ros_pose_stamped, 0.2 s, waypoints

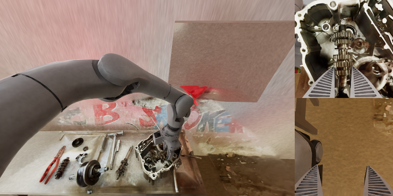R 150 -410 -120, 14 0 -99, -1 -100 0, 119. L 402 -92 90, 0 4 -100, 97 24 1, 40. Base. Camera 42 23 721, 84 0 -54, 0 -100 0
right_pose: {position: {x: 0.1496, y: -0.4101, z: -0.1204}, orientation: {x: -0.997, y: 0.003, z: -0.071, w: 0.001}}
right_gripper: {position: 0.1189}
left_pose: {position: {x: 0.4021, y: -0.0917, z: 0.0900}, orientation: {x: -0.617, y: -0.787, z: -0.015, w: 0.014}}
left_gripper: {position: 0.0405}
base: {forward: 0.0000, left: 0.0000, turn_left: 0.000}

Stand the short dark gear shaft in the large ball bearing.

right_pose: {position: {x: 0.1498, y: -0.4101, z: -0.1202}, orientation: {x: -0.997, y: 0.003, z: -0.071, w: 0.000}}
right_gripper: {position: 0.1190}
left_pose: {position: {x: 0.3986, y: -0.0943, z: 0.0904}, orientation: {x: -0.616, y: -0.787, z: -0.009, w: 0.017}}
left_gripper: {position: 0.0000}
